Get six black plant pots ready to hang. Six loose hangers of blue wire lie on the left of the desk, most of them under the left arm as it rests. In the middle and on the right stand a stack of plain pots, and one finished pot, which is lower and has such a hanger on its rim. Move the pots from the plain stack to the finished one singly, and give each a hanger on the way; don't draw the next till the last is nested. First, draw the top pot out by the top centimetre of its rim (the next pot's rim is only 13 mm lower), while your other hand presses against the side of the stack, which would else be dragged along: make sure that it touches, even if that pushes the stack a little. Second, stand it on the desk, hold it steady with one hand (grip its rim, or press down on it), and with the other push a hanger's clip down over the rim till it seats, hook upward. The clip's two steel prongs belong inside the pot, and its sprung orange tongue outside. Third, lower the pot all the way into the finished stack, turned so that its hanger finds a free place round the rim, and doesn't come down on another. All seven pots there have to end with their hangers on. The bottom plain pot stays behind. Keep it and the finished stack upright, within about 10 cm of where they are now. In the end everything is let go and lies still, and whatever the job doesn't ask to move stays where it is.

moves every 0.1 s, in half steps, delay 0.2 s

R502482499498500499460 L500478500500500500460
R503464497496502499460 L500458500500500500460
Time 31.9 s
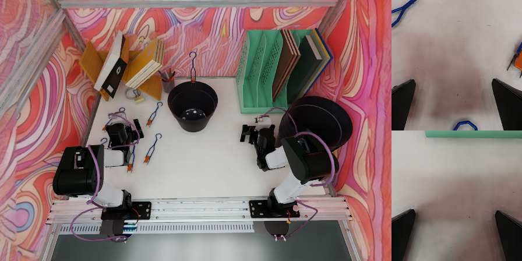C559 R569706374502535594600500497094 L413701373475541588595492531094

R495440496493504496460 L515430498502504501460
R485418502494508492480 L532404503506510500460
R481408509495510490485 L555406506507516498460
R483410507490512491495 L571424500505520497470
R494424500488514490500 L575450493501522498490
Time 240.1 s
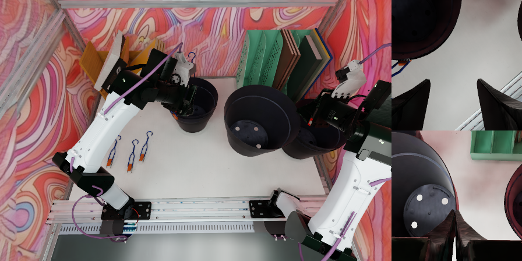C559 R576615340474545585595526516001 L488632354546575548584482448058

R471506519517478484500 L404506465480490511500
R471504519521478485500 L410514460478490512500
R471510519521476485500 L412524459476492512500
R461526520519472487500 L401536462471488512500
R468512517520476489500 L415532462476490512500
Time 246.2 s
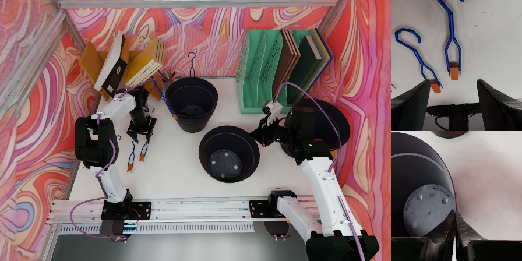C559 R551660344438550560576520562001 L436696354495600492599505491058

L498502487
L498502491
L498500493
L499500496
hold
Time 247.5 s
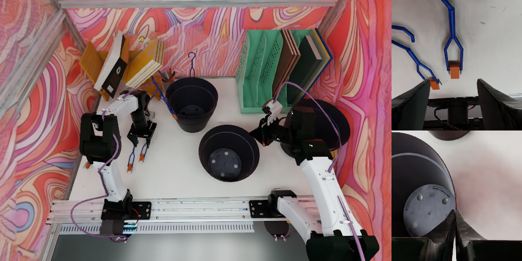C559 R551660345438549561576519562001 L435703350493597478599506491058

R499526496 L500528494
R501522496 L500522500
R499520496 L501522504
R500522494 L502520509
R500522494 L502516509
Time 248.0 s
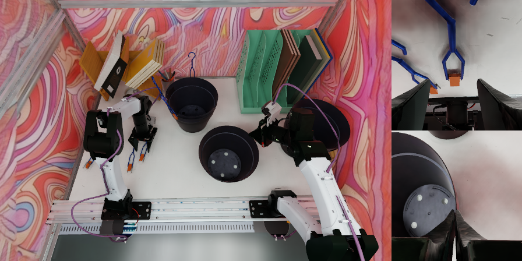C559 R551661345438549561576519562001 L434707348492596472599506491058

R500522494 L500518506
R500522494 L500518506
R500522494 L500520506
R500522494 L502520509504498499500
R500520492494500498500 L502516509
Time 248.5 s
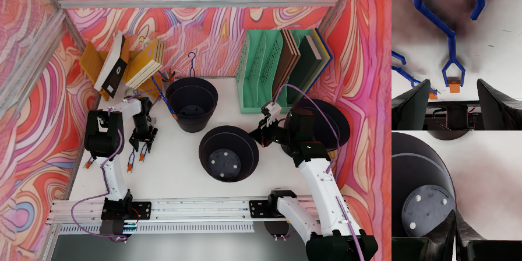C559 R551662345438548562576518563001 L434710348492596473599506491058

R500520492494500498500 L500512506
R500518492494500498500 L500508506
R500520492494500500500 L500508506
R500520492494500500500 L500508506
R500518492494500500500 L500508506
R500518492492500500500 L500508506
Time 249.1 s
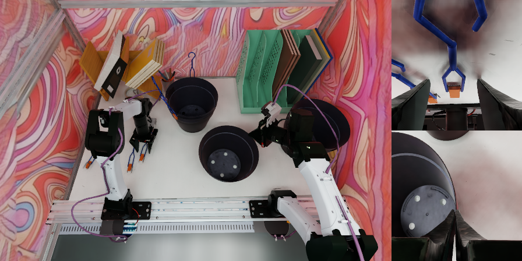C559 R551662345438548562576518563001 L434711348492596473599506492058

R501518490492500500500 L501506504
R501518490492500500500 L501506504
R501518490492500500500 L501506504
R501518490492500500500 L501506504
R501518490492500500500 L501506504
R501518490492500500500 L501506504
R500516492494500500500 L501506504
R500514494 L501506504
R500510494 L501506504
R499506496 L501506504
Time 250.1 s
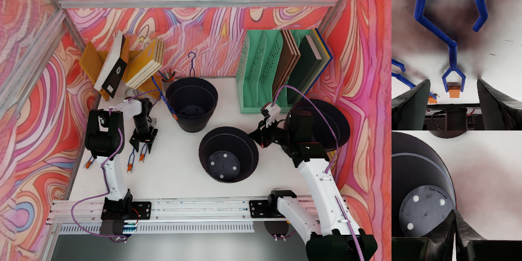C559 R550664345437549561576519562001 L434711348492596473599506492058

R501504496 L501506504
L501506504
L501506504
R499502498 L501506504
R499502496 L501506504
R499502498 L501506504
R501502498 L501506504
L501506504
L501504502502500499460
L500500500500500500460
L501502502502500501460
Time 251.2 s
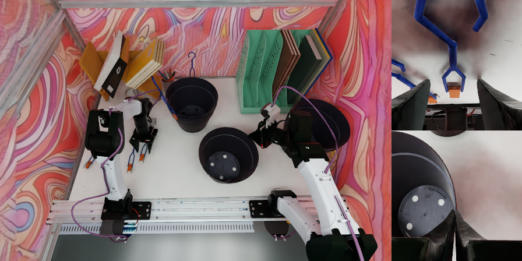C559 R550664345437549561576519562001 L434711348492596472599506492047

L500502506502500501477
L502502509504500499478
L502502509504500499478
L502502509
L502502509
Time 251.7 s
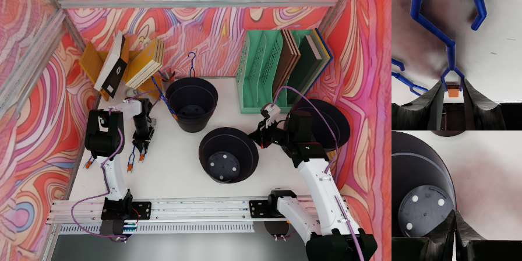C559 R550664345437549561576520562001 L434711347492596472600506492023

L502502509
L500502506
R501498502 L500500506
R501498502 L500502506
R501498502 L501502504
L501500504
L501502504
L500500506
L501502504
R499498504 L501502504
L500500506
L500500506
R501498504 L501500504
R501498504 L501502504
R501498504 L500500506
L501502504
R499498504 L501502504
L500500506
L501500504
R501498502 L501478502500500500490
L501456498
R499498502 L509432498505502491490
R500498500 L519410499511506483490
R500496500 L530398503524510474490
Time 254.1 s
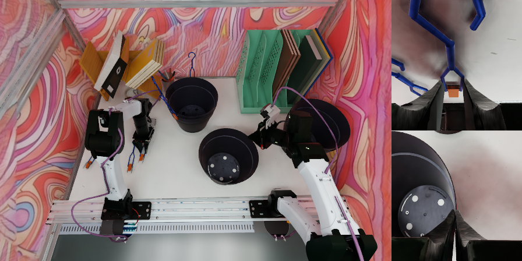C559 R550665344437550560576520562001 L434710347492596471600506492023

L540394506535512467490
L548404506539516460490
L553422497538518457490
L556438494538522455490
L557444496538522455490
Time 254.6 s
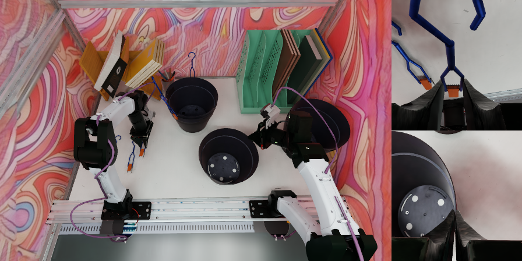C559 R550665344437550560576520562001 L439695349506599490599493489023

L560442501543522454490
L563440506547522454490
L565440507547524454490
L565440505547524454490
L567438507549526454490
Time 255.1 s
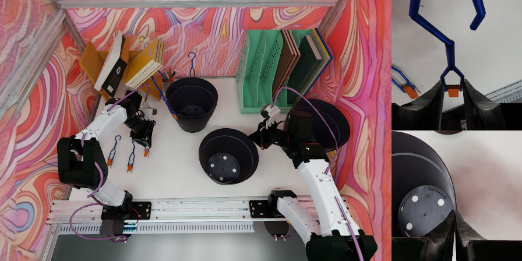C559 R550664344437549560576520562001 L446688346527596509594475478023

L570438504549526454490
L570434504551528455490
L572430503551528455490
L572428503553530455490
L571426500553530455490
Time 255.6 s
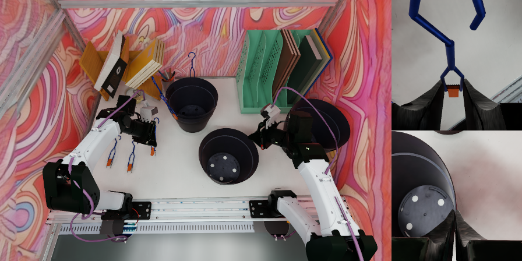C559 R550664344437549560576520562001 L454681344548584527585463463023

L574422497555532456490
L575420493555534456490
L576416489555534456490
L572412488554534458490
L572410484554534458490
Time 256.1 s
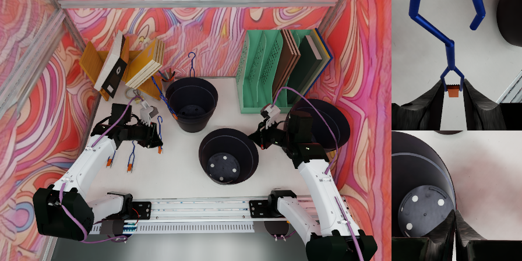C559 R550664344437549560576520562001 L463673342567563539572458444023

L570406481556534460490
L568404476556536460490
L567402472555536462490
L564400469557536463490
L561400464556536465490
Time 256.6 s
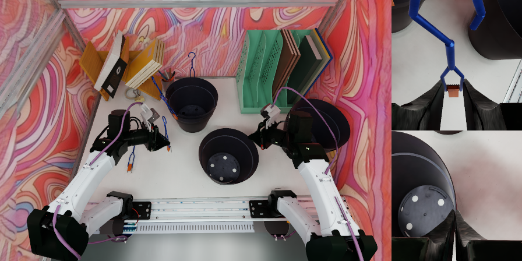C559 R550664344437549560576520562001 L472664338582539542555463425023

L558398461558536467490
L554396458559536470490
L554398453561536470490
L551400448560534472490
L549406448558532473490
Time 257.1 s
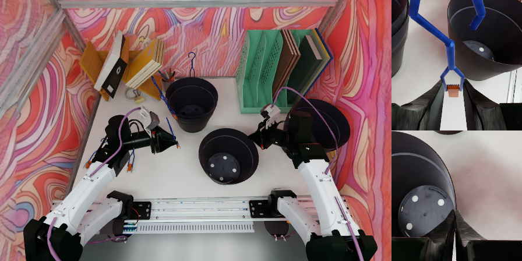C559 R550664344437549560576520562001 L480653333593514534537479410023

L546410449557530475490
L544422451552528478490
L541432454548528479490
L541460460536526486490
L539482468526522491490
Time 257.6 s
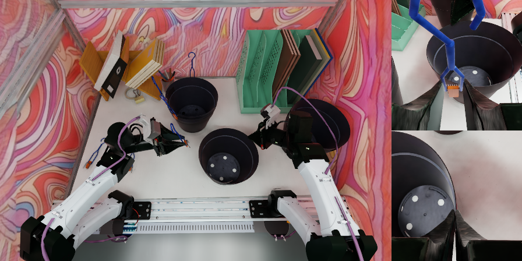C559 R550664344437549560576520562001 L488642325598495520520500402023

L530494476516518494490
L522500483511512497490
L516500490509508498490
L513502491506508500490
L511500491506508500490
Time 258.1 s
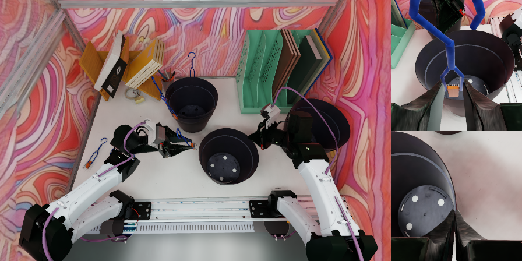C559 R550664344437550560576520562001 L493643323599493512512504401023

L509500490507506498490
L509498490507506498490
L509496490507506498490
L509496490507508498490
L509496490507508498490
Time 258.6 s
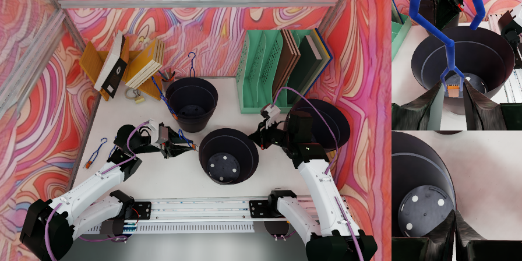C559 R550664344438550560576520562001 L494646323599495511511501401023

L509496490507508498490
L510492488507506498490
L508490488509506498490
L506488487509506498490
L505488489509506498490
